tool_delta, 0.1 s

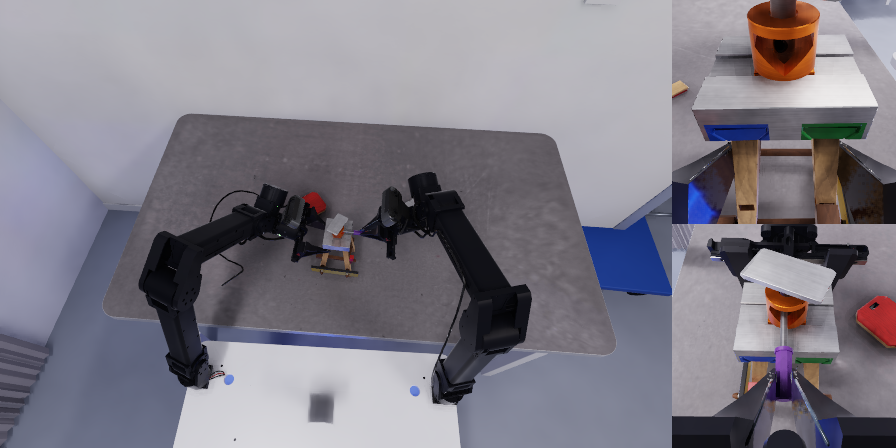R 74 782 432, -78 62 8, 11 1 99, 10. L -20 848 445, 91 39 -13, -14 0 -99, 61. Camera 973, 0 86 50, 100 0 0

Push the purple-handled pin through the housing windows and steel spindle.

R500500500500500500490 L497500500500498500459
